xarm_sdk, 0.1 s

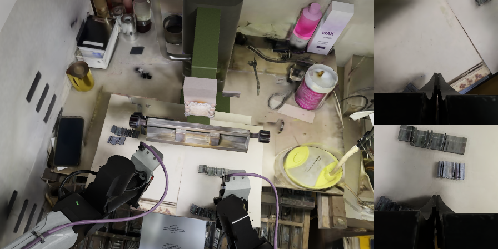R 212 -139 21, 77 16 -62, 18 -98 -3, 0. L 235 70 64, 60 -42 -68, -58 -82 -1, 0. Camera 9 -44 901, 43 2 -90, 9 -100 2
right.set_servo_cartesian([212.4, -138.7, 20.6, -177.0, -51.3, 7.8])
right.set_gripper_position(0)
left.set_servo_cartesian([234.9, 70.1, 64.0, -179.4, -47.5, -35.7])
left.set_gripper_position(0)

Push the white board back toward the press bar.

right.set_servo_cartesian([205.1, -143.8, 11.1, -179.2, -48.7, 9.9])
left.set_servo_cartesian([246.4, 31.8, 72.9, -179.7, -50.7, -44.3])
